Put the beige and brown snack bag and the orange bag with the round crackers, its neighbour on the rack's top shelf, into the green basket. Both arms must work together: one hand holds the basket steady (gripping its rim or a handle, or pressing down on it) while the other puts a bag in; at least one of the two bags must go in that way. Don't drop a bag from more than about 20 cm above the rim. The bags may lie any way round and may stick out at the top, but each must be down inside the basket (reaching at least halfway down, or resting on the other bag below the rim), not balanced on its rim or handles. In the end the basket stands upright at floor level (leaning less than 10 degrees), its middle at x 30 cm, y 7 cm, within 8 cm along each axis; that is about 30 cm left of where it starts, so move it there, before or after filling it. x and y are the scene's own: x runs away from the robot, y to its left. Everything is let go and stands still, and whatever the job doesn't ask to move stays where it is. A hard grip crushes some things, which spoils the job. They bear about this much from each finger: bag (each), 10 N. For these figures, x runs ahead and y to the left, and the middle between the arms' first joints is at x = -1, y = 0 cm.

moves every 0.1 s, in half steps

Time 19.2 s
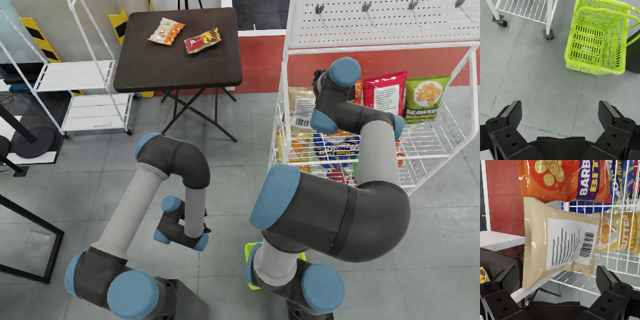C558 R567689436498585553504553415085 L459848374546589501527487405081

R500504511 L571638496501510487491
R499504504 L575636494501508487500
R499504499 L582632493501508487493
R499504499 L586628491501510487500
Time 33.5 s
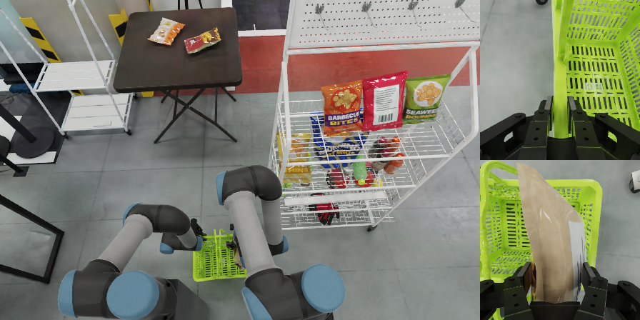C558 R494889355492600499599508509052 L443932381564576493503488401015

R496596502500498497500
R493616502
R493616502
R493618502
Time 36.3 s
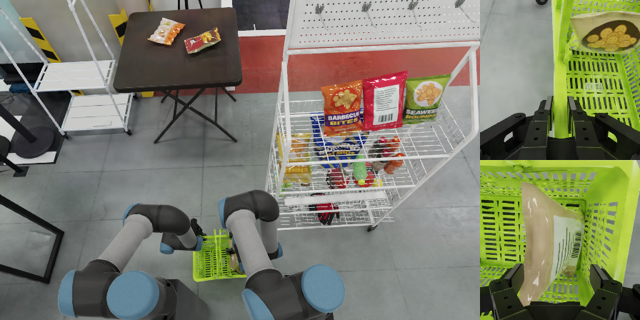C558 R492921356493600499599507511072 L443932381564576493503488401015

R513334504
R511328500
R511328500
R508328494501502499500
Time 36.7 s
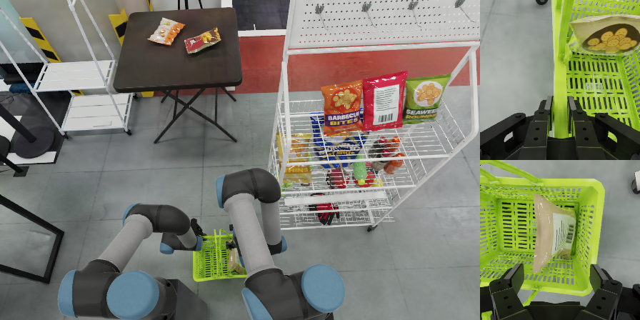C558 R494890356494600499599507511072 L443932381564576493503488401015

R508328491501506499500
R505330486501508496500
R505330483500508497500
R504328482500508497506
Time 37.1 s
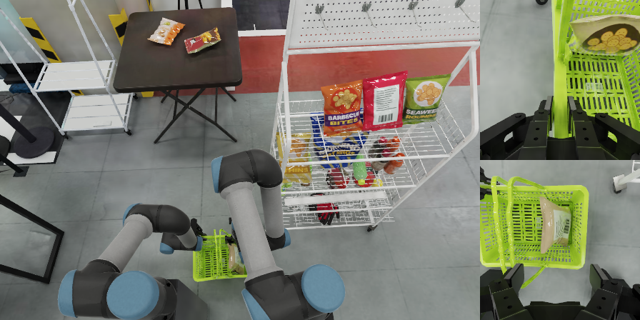C558 R495859354495600499600505507072 L443932381564576493503488401015

R504328482501508499506
R504328482501508496507 L500500500500502500533
R505330480501508496500 L499500499500502500533
R509328481500508497500 L500500500500500500533
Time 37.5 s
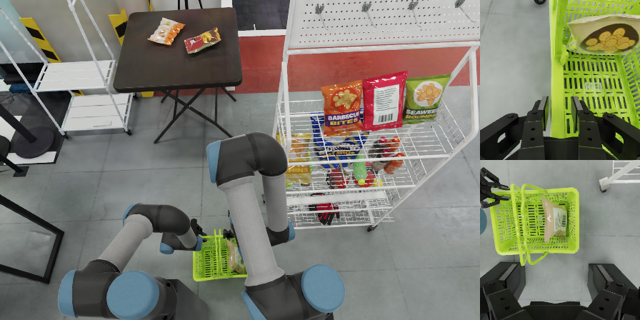C558 R495829351498600500600502502079 L443932381564576492503488401033

R515330484500508497500 L500498503501500499522
R527330490500508497505 L500498503501500499509
R535332492500510497505
R549336498501514499505 L489488500
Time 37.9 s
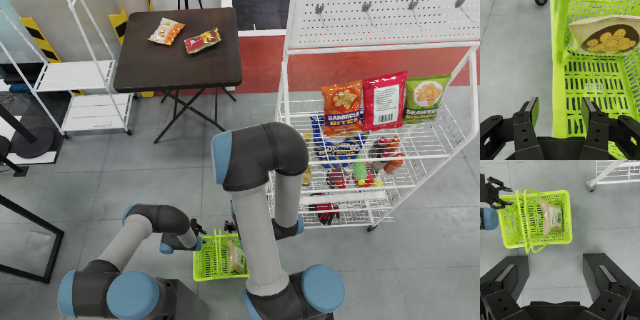C558 R500798349499600500600501496084 L443932381565576493503488401048

R558340500501518499500 L477474500
R572344505503530503500 L449442507
R579346510504540504500 L431422511
R591354515504546507500 L399408516
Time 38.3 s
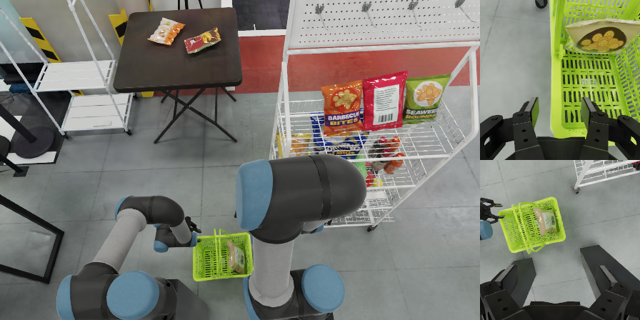C558 R511773350498600502598502481084 L436924381565576492503488401048

R595360519504546507500 L381410514
R605370523504544507500 L365416514
R609374524504544507500 L363420513
R617378529504544507500 L372428513
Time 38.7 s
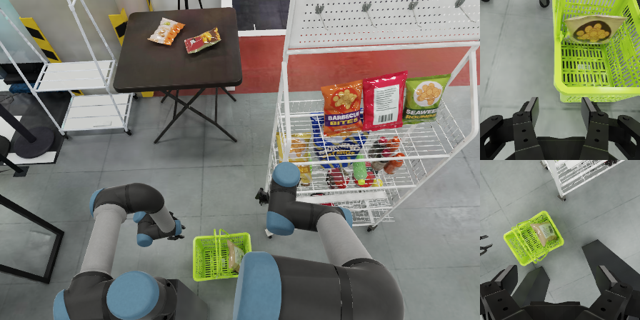C558 R531746354495600506587507452084 L411908383565576493503488401048

R618378530504544507500 L381434511
R618380533506544506500 L413450510
R618378533506544506500 L434464509
R620380537504544507500 L469480506
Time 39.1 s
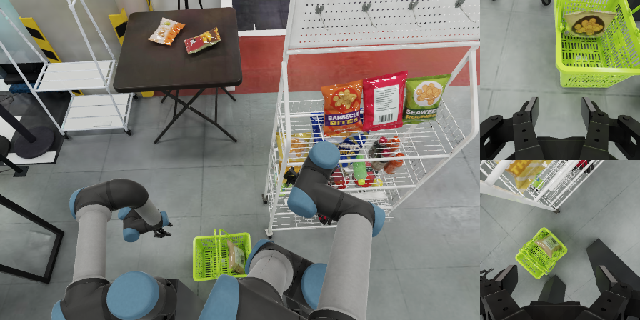C558 R550727359494599510573511433084 L397900384565576493503488401048

R621382541504544507500 L485490505
R619390558504546507500 L499496504
R615396571504550507500 L499498504
R608410595509544508500 L499498504
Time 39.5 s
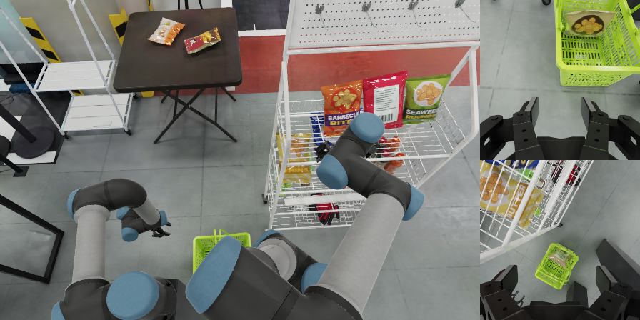C558 R573705370494599515548516414084 L395899384565576493503488401048

R606420609514538508500 L497498503
R593440631520528508500
R585450642523524508500
R571468654523520508500
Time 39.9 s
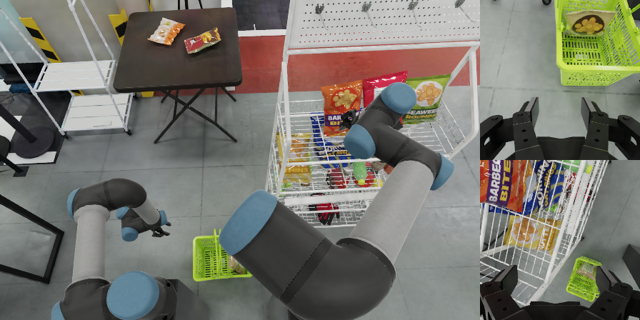C558 R590693393493596528531529409084 L395899384565576493503488401048

R564478661523518508500
R557488666521518507500
R553492667521516507500
R549494657520516508500
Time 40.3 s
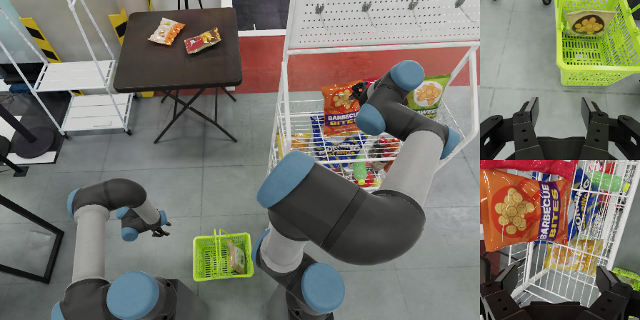C558 R600690422493591542519542411084 L395899384565576493503488401048

R546494649519514507500
R535496611514512505500
R524498582510508504500
R512502537506504503500
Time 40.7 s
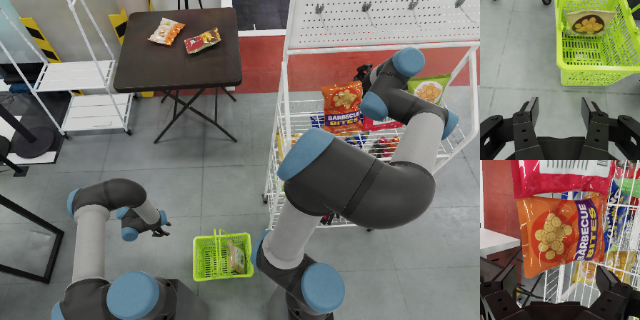C558 R605689440494587549513550414084 L395899384565576493503488401048

R506504520
R502506504
R500504503
R501504501
R501504501
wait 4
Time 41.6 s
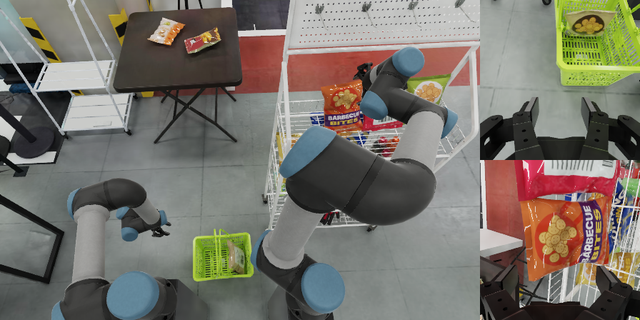C558 R606689442493586550512551415084 L395899384565576493503488401048

R502512516497502500500
R502522530493502499500
R504542556487504499500
R504552571484504499500
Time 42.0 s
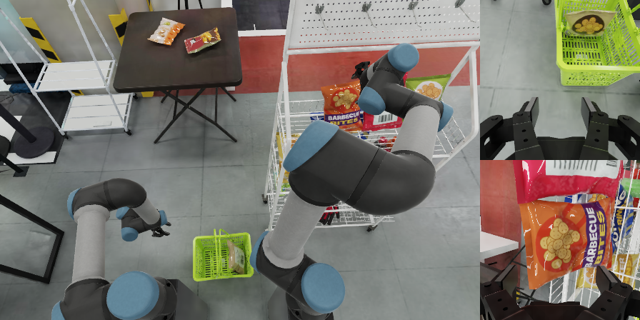C558 R606692447494588547511548413084 L395899384565576493503488401048

R505564585482504499500
R503564586482504499500
R503568566480502498495
R502568547479502499495
